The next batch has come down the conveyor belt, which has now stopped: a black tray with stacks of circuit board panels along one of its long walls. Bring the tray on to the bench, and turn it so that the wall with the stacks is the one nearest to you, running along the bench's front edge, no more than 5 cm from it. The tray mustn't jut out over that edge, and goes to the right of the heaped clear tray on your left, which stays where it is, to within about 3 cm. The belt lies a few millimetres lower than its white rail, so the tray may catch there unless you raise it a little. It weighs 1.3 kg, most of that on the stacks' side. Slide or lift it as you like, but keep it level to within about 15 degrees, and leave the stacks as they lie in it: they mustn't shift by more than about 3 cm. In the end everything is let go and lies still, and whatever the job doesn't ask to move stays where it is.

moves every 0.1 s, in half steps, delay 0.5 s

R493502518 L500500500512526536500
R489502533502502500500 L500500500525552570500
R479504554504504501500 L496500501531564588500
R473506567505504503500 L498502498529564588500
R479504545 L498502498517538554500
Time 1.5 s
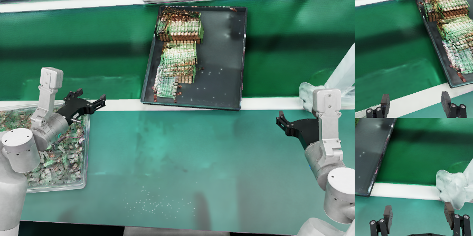C567 R551673318496556583600496507071e520671201 L416678341527557578595499468071e362665226

R481504545 L498500500517538552500
R479510557504504499500 L502498500525554572500
R475508556 L502498512516540558500
R476508544 L510502520500518531500
R485508538502502502500 L516498529498510521500
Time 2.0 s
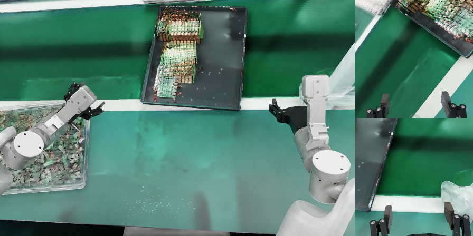C567 R547675329498554584600496505071e517672208 L415678341526557578554558439071e339646239

R485508536 L518498529498510521500
R483508536502502502500 L523500534498510519500
R485508536 L527502541497510517500
R483510536502502502500e501496516 L530504545497510517500
R485510536e505496515 L530504545498510519500
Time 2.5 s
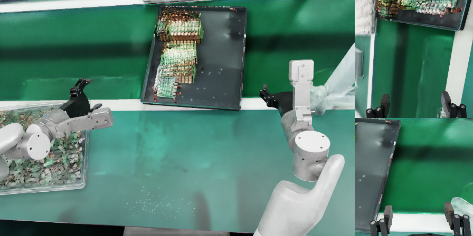C567 R543677340500553585600496502071e513672216 L417679344524561575508576435071e336634251

R487512533502502500500 L531506542498512519500
R487510533 L529508541497512517500
R483512534502502502500 L527508541497512517500
R485510536e507494515 L527508541497512517500
R483512534502502502500e513494514 L526510537499512516500
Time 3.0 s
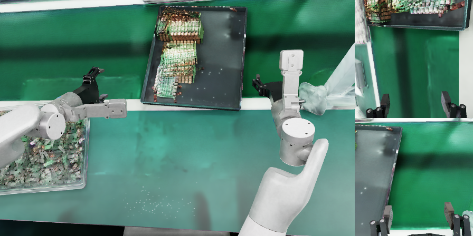C567 R540680349502551586600497500071e510671221 L423681353520568571489573433071e343634264

R490514533 L523510534499512516500
R489514533502502500500 L521512532497514517500
R485512534 L521510534497514517500
R478518543504502501460 L527516541499518523460
R479524554504504501460e504488530 L532522546498524529460
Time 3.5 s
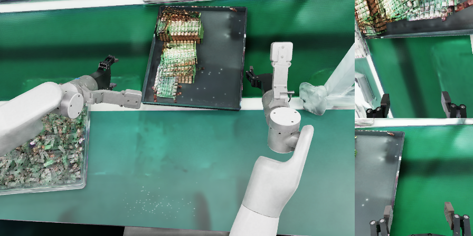C567 R537683357503549587600497498071e509670226 L430684363517572567471569434071e353632275

R476528552504504501467e510488531 L532524546498528529462
R483526546504502499486 L527522543498528529481
R484526542502502502500 L522522538500528529492
R482524541502502502500 L522520536499528527500
R483520534502504502500 L519520531499528527500
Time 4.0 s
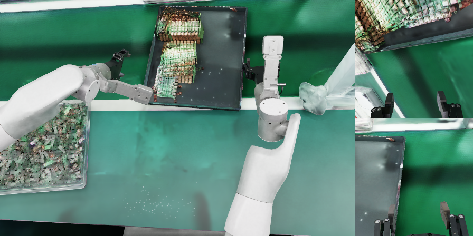C567 R533687367506547588600499494041e508668232 L436688372513577563448559439040e364629283

R484520530e513488522 L518518529501530526500
R485518528502502502500e520488518 L516518525501532526500
R497520525 L511518522501530524500
R496520521502502500500 L510516518503530524500
R494516520 L510516516503530524500
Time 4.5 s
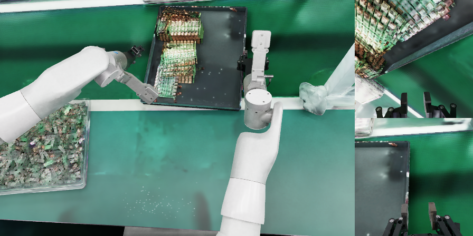C567 R530694377508544589600498491028e508665239 L442694381510580559421542455022e378625290

R491516516502502502500 L509516514501532524500
R493514514e513490512 L507514513503530522500
R493510508e518494507 L502508510503518514500
R503508505502502498500 L501506506502516512500
R502508508 L503506505501520516500
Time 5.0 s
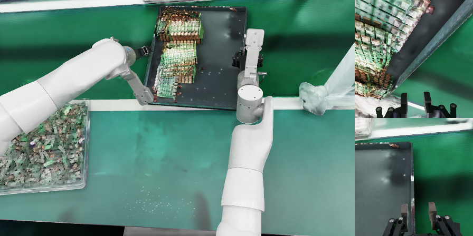C567 R527699383510543590599499490028e510662243 L445699386508582557405523481022e388622293

R495510507 L503508505501520516500
R495508505 L505508505502518512500
R497510505e513494505 L501510504502518512500
R496510503502502500500e515494505 L500508502502512510500
R504502501 L500502502501504504500
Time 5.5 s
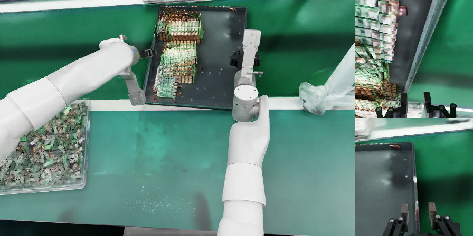C567 R527702385511541590599500488028e511661246 L447702388508582557400509501022e394621293

hold
hold
hold
hold
R502506502 L504506501
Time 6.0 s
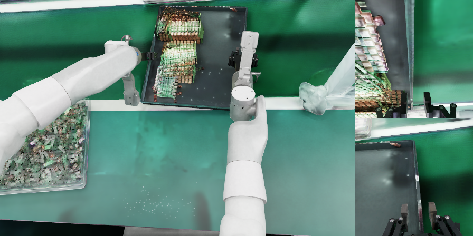C567 R526703386512540591599500487028e512660247 L447704388508582557401501513022e397621293

R502514502 L506514499500502502500
R502520500 L505520497
R500520500498498500500 L504524497
R498514500 L502516498
R498512500 L502516498
R498516500e511494506 L500518500
R498518498e511492506 L500520498
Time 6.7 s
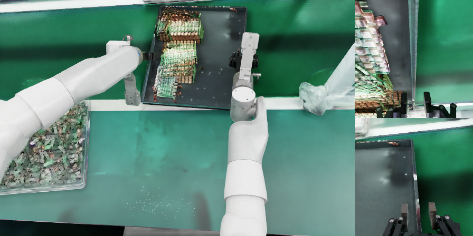C567 R527706386512540591599500486028e513659248 L448706389508582557401500514022e399621293

R504518499 L500522498
R502520500 L500522498
R498514500 L499516496
R496508499498500500471 L498506498500500500478
R495506497498500500472 L499504496498502500478
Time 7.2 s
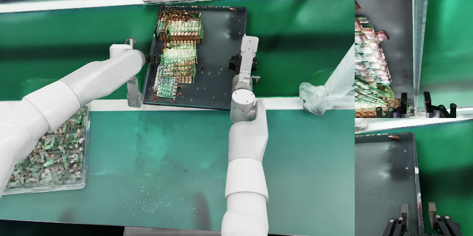C567 R526710386511541591599500487028e513658249 L449709388508582557401500514022e402623292

R495506497498498500482 L499504496498502500487
R501506496 L499506496
R501498496 L499498496
R501490496 L499490496
R502484498 L500482498
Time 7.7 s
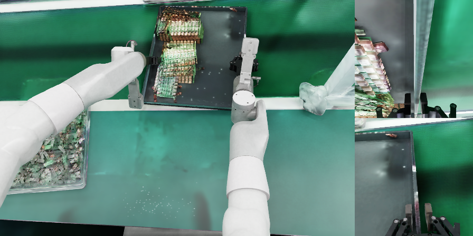C567 R526711386512540591599500487003e514657250 L449711389508582557401500514003e404625292

R500476502 L498476502
R501476504e517500494 L499474506
R499480506e516498499 L500480508
R501482506 L500486508
R501484506 L500488508
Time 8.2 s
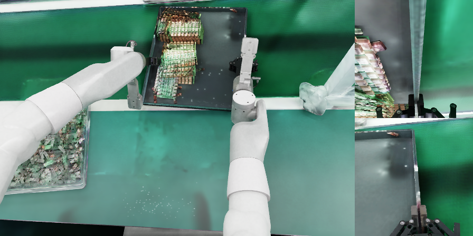C567 R527710385511542590599500488003e515658249 L449711387508583556401500515003e402624292

R499484506 L498488509
R499484506 L498488509
R500484508 L498488511
R501488506 L500490508
R501492504 L499494506
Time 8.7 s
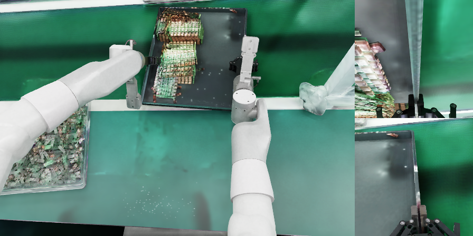C567 R527709385511543590599500488003e516658248 L449709387508583555401500515003e401623293

R500496502 L498496502
hold
hold
hold
hold
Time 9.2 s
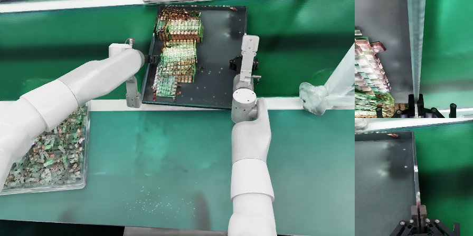C567 R527708385511541590599500488003e517658248 L449708388508582556401500515003e400622293

R499500496 L499500496
R501500494 L498500492500498500497
R499502488500498500497 L500500480500496500497
R501502484 L500500471
R501500477502496500497 L502500461498496498497
R503500475504494499497 L503500454498494498497
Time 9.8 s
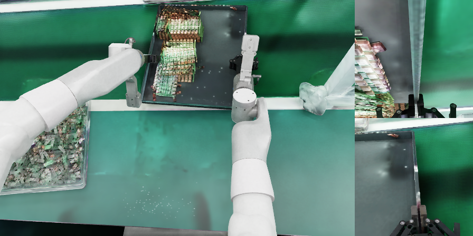C567 R527707386511541591599500488003e517658247 L449707388508582557401500514003e399622293

R506500468506490499497 L504500442498490498497
R503500465508488500497 L502500432498488500497
R500506463504488499497 L502504424492488500497
R500508463500486500497 L504506420485488499497
R500508463500486500497 L504506422483486497497
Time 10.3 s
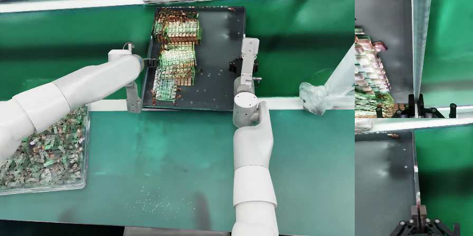C567 R526706382508539592600500492003e519661242 L448706381505582557400500510003e393622293

R500506463500486500497 L506506421483486497497
R499506465498486500497 L506506421481486498497
R499506467498486500497 L506506421481486498497
R497504468500484500497 L508504421483484497497
R495504468500484500497 L508506421483484497497e499486504
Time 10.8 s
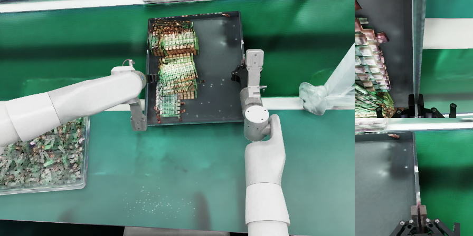C567 R526705374496535594600500504003e525664234 L448706364499586552400500497003e386623292

R496506470498484500497 L508506421483484497497e499478506
R492504471500484500497 L507500425485486497497
R490500473500482500497 L510502422483486495497
R490504471498482500497 L510504420483484495497
R488504472498482500497 L512504420482482493497e501480506
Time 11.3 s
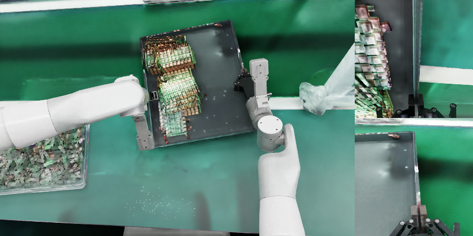C567 R524706366483535592598500519003e531664227 L449706345494592538402501482003e383624292

R486504474500482502497 L512504420482482493497e502472508
R485502477500482502497 L511500426485486495497
R483504475498482502497 L515502423482484493497
R481504475498480500497 L516502419481482490497
R481504477500482502497 L515502427483484489497e496486503
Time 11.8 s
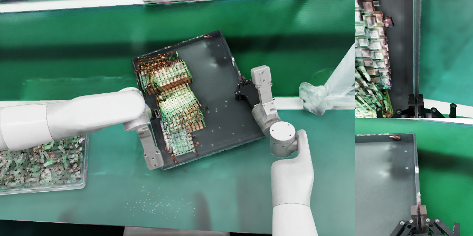C567 R521706359468536587594499535004e537662224 L451707326492597523406501465003e383622292

R479504478500480502497 L517502425483482489497e499480504
R475504479498478502497 L519500426486482491497
R478502482498482502497 L517502435486484491497
R471504479498480502496 L515510423481482490500
R457512472496474503496 L517510417481480488500e487506497
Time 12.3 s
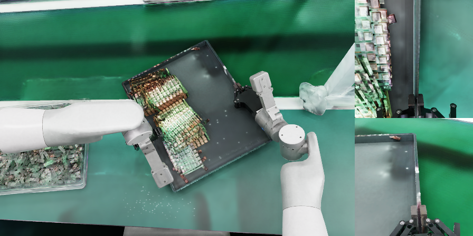C567 R517705354453535581586499551004e540660223 L453707308496600508414500450003e381620292

R500500500500500500495 L500500500500500500500
R500500500500500500495 L500500500500500500500
R499502496 L508502482495494497500
R499506494 L505510466491500498500
R499508496 L501506484
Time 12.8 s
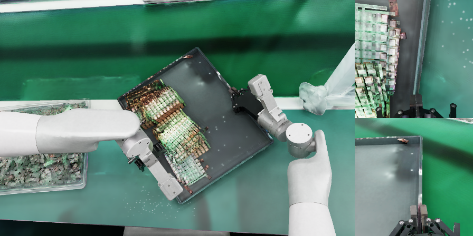C567 R512705349439534572576499565006e542658225 L458706292505600496425502434000e380620292

R499508496 L501506484e497518495
R499524496 L501506485496502499522
R499540496 L500506482494502499522e503484505
R499544496 L500500490498500500518e508470509
R497536496 L498496502
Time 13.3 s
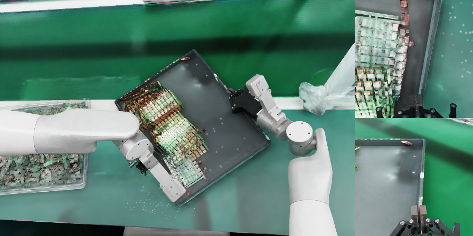C567 R512704350439534572576497565003e542658226 L458705294505600498426503433000e380618293

R497532495496502501527 L499498496
R498532490494500499527 L501502494
R498526490494500499522 L501502494
R501514496496502501506 L499502494
R501514496 L499502494
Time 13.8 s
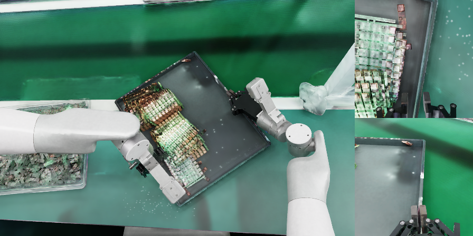C567 R512707351439532572575497566003e541658227 L458705293505600497426502433021e380616293

R501514496 L499502496
R501514494
R495502505491502498500 L496502501493502495500
R491488514487504495500 L493502506488504492500
R482478530486504491500 L490500519488504490500e477486497
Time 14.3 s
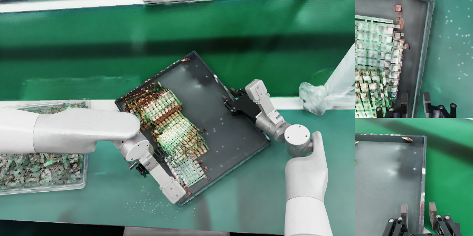C567 R511709350439533572576497565029e540658228 L458705292505600497425502433021e380616293

R476470544488504490500 L488498519485506489500e477482499
R471472547488506490500 L481498526485504489500
R469478547488506490500 L483498524483504489500
R472484543488504490500 L484498522483504489500
R476488542488504490500 L486498521483504489500
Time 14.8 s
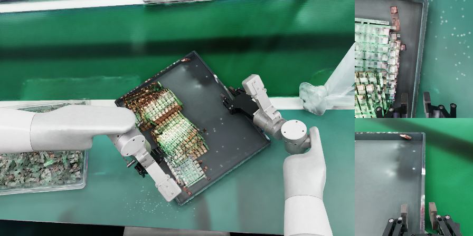C567 R510709353442541570577500563029e540658230 L458706292510599489423501436021e377616293

R481494537486506491500 L484500522483504489500e494492499
R478494533486506491500 L484500522483506489500e498488502
R482494530486506491500 L481500524486506491500
R483494528488506490500 L486500519486504491500
R490496519492504493500 L492500512491502494500
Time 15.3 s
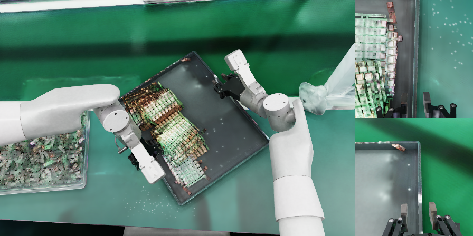C567 R504705363450555567580501560029e537655239 L454705297519595474419500441021e372615292

R491496514495502497500 L494500509493502495500e509490504
R496502511493502497500 L495498507493502495500e512484508
R493500514493502495500 L491500514495502497500
R494500509495502497500 L496500511
R494498509498502498500 L495500507495502497500
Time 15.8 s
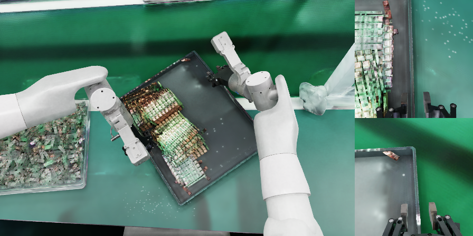C567 R500704369458566562583501556029e533651248 L451705301525588461417499445021e372614291

R496502509495502497500 L497500505495502497500
R494502511495502497500 L496500509495502497500e514484507
R496500509 L499498504e516476509
L495500507
hold
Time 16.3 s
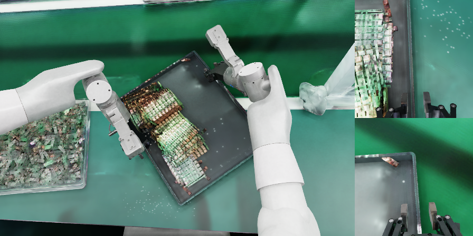C567 R499704372460569560584501554029e530649252 L449705302528585455416500446021e373613292

hold
hold
hold
hold
hold
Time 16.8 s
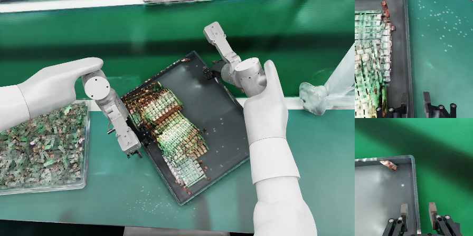C567 R498704373461571559584501554029e529647254 L449705303529584453415499447021e375611293

R498506498 L503506504502498502500
R497510496502498500500 L508512507502496502500
R495516497 L507516505502496502500
R497520496500496498500 L505518503
R498522498 L500520502e511496504
R498518500 L498522500e513496503
R498512500 L496516503
R500512500 L498514502
R500514500 L498516500
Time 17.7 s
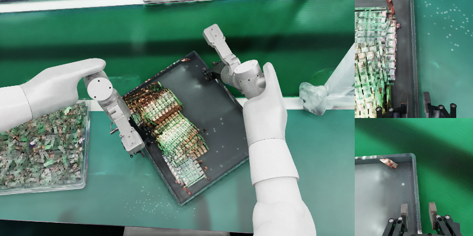C567 R498708373461571559584500555029e528648254 L450707304529585455416500445021e377612293

R500508498500500500470 L498512498500498500478
R498500500500500500470 L498508500502498502478
R500500500500500500481 L500500500500500500488
L500500500
hold
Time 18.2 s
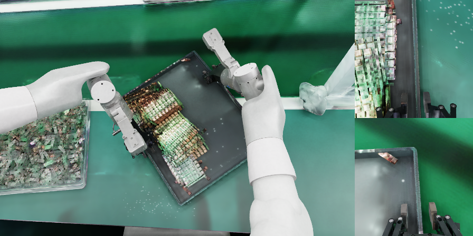C567 R498711373461571559583500555029e527648255 L451710304529584455416500445021e379612294

hold
hold
hold
R500490500 L500488500
R500478500 L500478500
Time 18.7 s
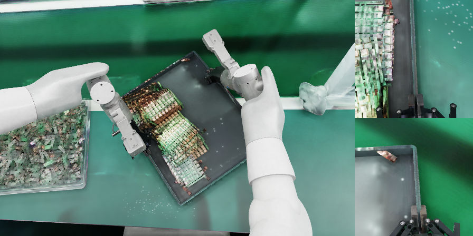C567 R498712373461571559583500555003e527648255 L450711304529585455416500445003e378612294

R496478501500498500497 L503480495500498500497
R492484502502494500497 L506488491500494500497
R485486497502490500497 L510490480500490500497
R478484494502488500497 L513488473500486498497
R472484492502484500497 L513488467500484498497
R465484489502480502497 L517488462500482498497e474484493
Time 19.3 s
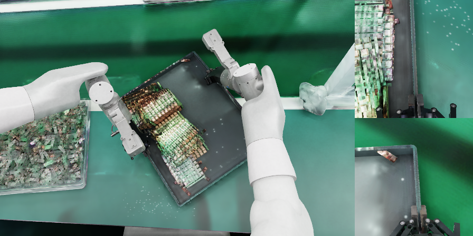C567 R497710372461572558583500556003e527648255 L450709303529585455416500445003e377611293

R460486486502478502497 L518490457500480500497
R457490482502478502497 L517494456500478500497
R453492479502476500497 L519496453500476500497
R448492476502474500497 L520496451500476498497
R443492473502472500497 L520496451500474498497
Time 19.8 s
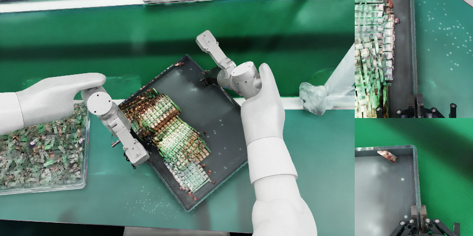C567 R492709369455572552576500565003e528647255 L453708294534584459424500435003e371609292

R439492470502472502497 L522494448500472498497
R434490467502472502497 L524494450500472498497
R431492463500470500497 L525494452500472498497
R454492477500480500497 L517494472502482498497e483526487
R454492475500482502497 L515494474502482500497e485530487
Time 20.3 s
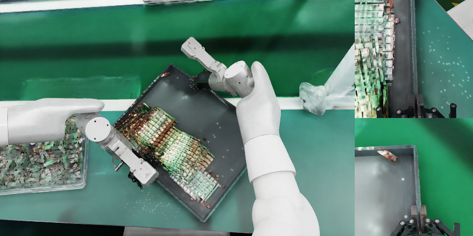C567 R480709363445572542560500580003e528646256 L458707281542585467439499421003e365609290

R446492468502476502497 L520496469500476500497
R451494471500480502497 L515496474500482498497
R449494472500480500497 L514496479502482498497
R442492465502476500497 L517494476502476498497
R451494469500480502497 L514494481500484498497
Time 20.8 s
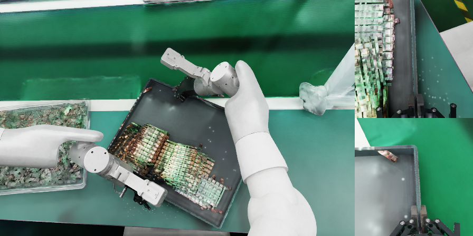C567 R468708355437572530544500590003e525645258 L462707271548585477457500410003e361614287

R453498469500480502497 L515500485500484498497
R446502464500478500497 L517504482502476498497
R453502469500482500497 L513504485502482498497
R457504472500484502497 L510504490502486500497
R457506470500482502497 L512506491502482500497
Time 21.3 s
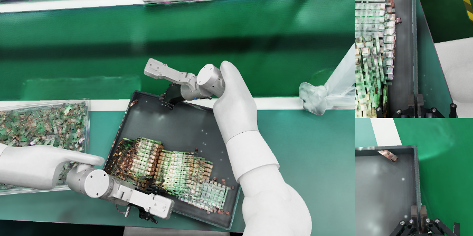C567 R456708347433572518526500597003e523645259 L465707263551585485473499404003e359622284

R466506474498486500497 L511502494500488498497
R474502481498490500497 L510498500502490498497
R474498483500488500497 L509498504502488498497
R479502486500490500497 L507504505502492498497
R490508492 L506508507
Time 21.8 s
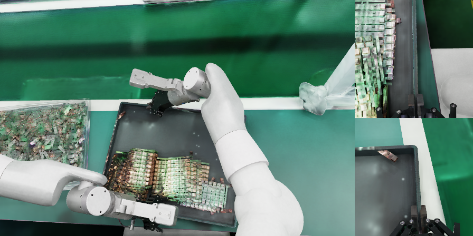C567 R445710340430571509511499599003e519645260 L467709258552585494489499401003e359629281

R498504498500500500521e503492505 L504506509502500500515
R497502496500500500521e505492505 L504502509502500500515
R500500498500498500517 L502500508502500500513
L501500506
L501502504
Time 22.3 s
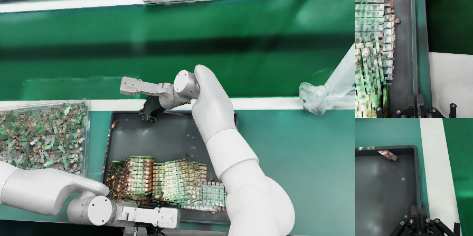C567 R441711337430571504505500600003e516645262 L468710256553585496495499400003e359633279

L501502504
hold
R498472500 L501474504
R500444500 L501448504
R503456504 L502458502e491496496
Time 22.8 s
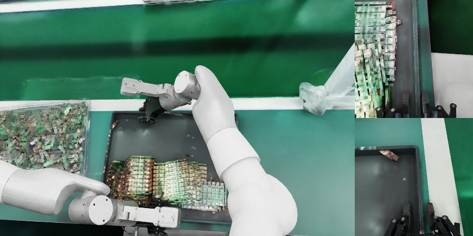C567 R441712337430571503505500600023e517644262 L469710257554584497494500400017e359633279

R505484505 L500484502e495504495
hold
hold
hold
hold
hold
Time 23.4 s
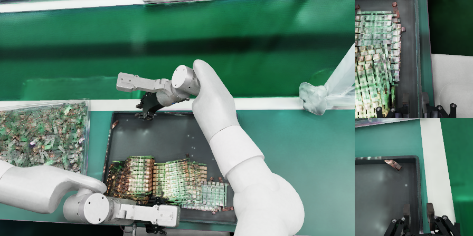C567 R440705337430571503504500600023e519643262 L469704258554584497495500400017e359632279

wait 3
R511466496 L485468515
R523432493 L469434529
R550418485 L448422554
R570426473 L433428561
R552460483 L456458546
R519490494e523490495 L486484521
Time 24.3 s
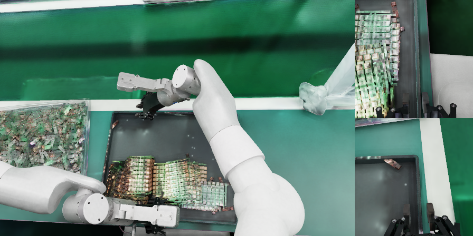C567 R441703336430571503505501600023e522642261 L467702257553585496494499400017e356630278

R497500496e507492503
hold
hold
hold
hold
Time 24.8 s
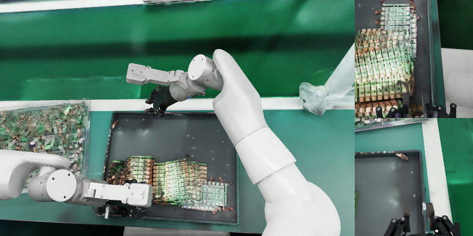C567 R452689333429571503505500600023e533640258 L457689267553585497494500400017e345618274

hold
hold
hold
hold
hold
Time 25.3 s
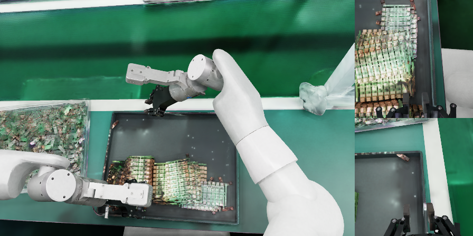C567 R452689333430571503505500600023e534639258 L457689267554584497494500400017e345618274

hold
hold
hold
hold
hold
